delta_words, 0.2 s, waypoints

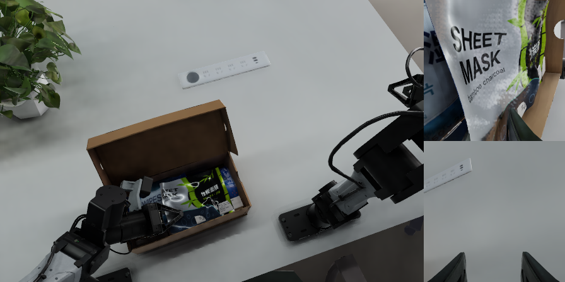R 414 582 396, -38 68 63, 91 39 13, 44. L -88 758 160, 78 54 31, 56 -83 2, 24. Camera 827, 0 91 42, 100 0 0

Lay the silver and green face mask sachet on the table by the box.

R right 0 L left 3 up 19 tipaway 1 tipright 2 close 11
